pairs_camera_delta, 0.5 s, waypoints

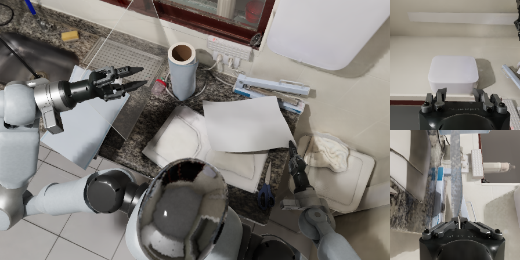R 359 49 1024, -10 -88 46, -1 -46 -89, 4. L -133 -133 679, 96 -26 10, 1 39 92, 54. Camera 1076, 0 -39 -92

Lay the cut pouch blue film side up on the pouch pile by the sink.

R: position x=-76 y=-77 z=-170 rotation rx=+4.0 ry=-5.5 rz=-10.7 grip=-4 | L: position x=+0 y=+0 z=+0 rotation rx=-0.1 ry=+0.0 rz=+0.0 grip=-1
